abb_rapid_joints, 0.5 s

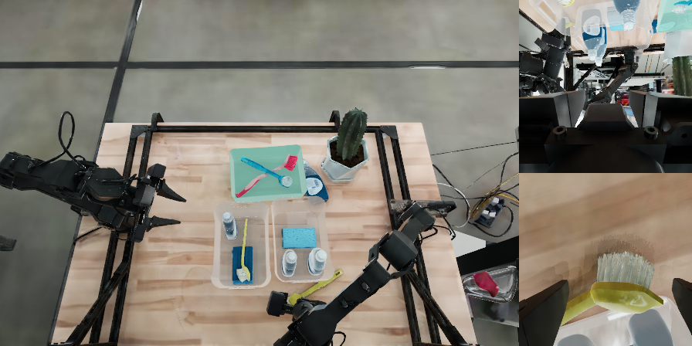R joints 41 140 114 -74 21 -34, -232 -90 30, 38 12 -92, 19 96 21, 69. L joints -16 40 50 -40 -8 -2, -49 212 294, -12 -87 -47, 99 -15 3, 49. Camera -297 13 1043, 42 0 -91, 0 -100 0
T_ROB_R: MoveAbsJ [41.2,140.4,114.0,-73.7,20.8,-34.0], vmax, fine, tool0;
T_ROB_R: g_MoveTo 68.9;
T_ROB_L: MoveAbsJ [-16.3,40.0,49.8,-40.4,-7.8,-2.3], vmax, fine, tool0;
T_ROB_L: g_MoveTo 49.4;

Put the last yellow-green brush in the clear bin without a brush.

T_ROB_R: MoveAbsJ [41.3,140.5,113.1,-72.6,20.8,-33.9], vmax, fine, tool0;
T_ROB_R: g_MoveTo 14.9;
T_ROB_L: g_MoveTo 50.2;
